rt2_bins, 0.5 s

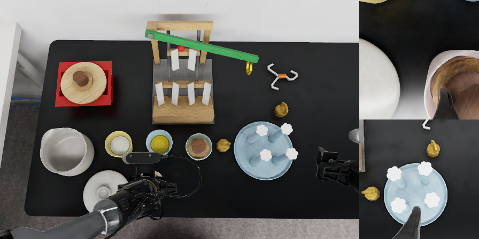R 227 -323 329, 55 -7 -83, -13 -99 0, 82. L 195 70 96, 17 -1 -98, -1 -100 1, 38. Camera 149 -6 859, 28 -1 -96, -2 -100 0

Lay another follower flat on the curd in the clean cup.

0 128 128 128 128 128 128 45 128 128 128 128 127 128 120
